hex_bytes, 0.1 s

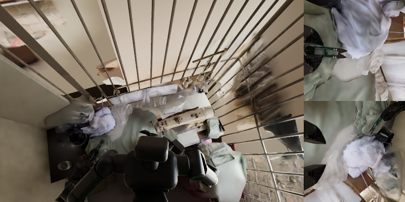R -74 1250 165, -80 48 36, 9 -49 86, 41. L -471 1358 37, 29 51 81, 94 0 -34, 17. Camera 1454, 1 94 35, 100 -1 0

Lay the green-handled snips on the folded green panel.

8008008008008008009A88077FE7FC8008008009A0
